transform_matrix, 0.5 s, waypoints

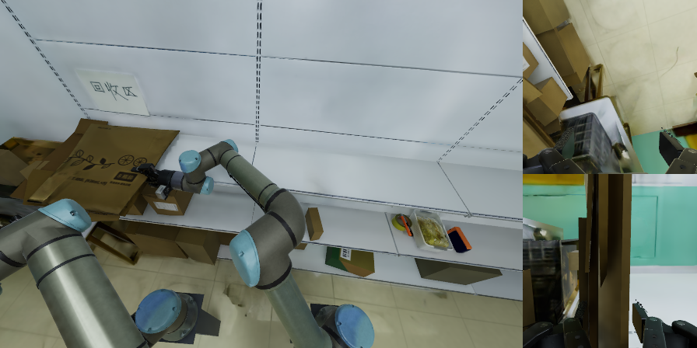R 444 533 544, 12 99 0, 1 0 100, 50. L 97 667 632, 20 43 -88, -92 40 -2, 87. Camera -56 1 1184, 65 2 -76, 7 -100 3
right matrix: -0.993 0.006 0.121 0.444 0.121 0.004 0.993 0.533 0.005 1.000 -0.005 0.544; gripper: 0.050
left matrix: -0.341 -0.918 0.204 0.097 -0.812 0.397 0.427 0.667 -0.473 -0.020 -0.881 0.632; gripper: 0.087

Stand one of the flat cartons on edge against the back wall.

right matrix: -0.993 -0.008 0.120 0.443 0.120 0.004 0.993 0.539 -0.008 1.000 -0.003 0.544; gripper: 0.046
left matrix: -0.341 -0.918 0.204 0.096 -0.813 0.397 0.426 0.667 -0.472 -0.020 -0.881 0.631
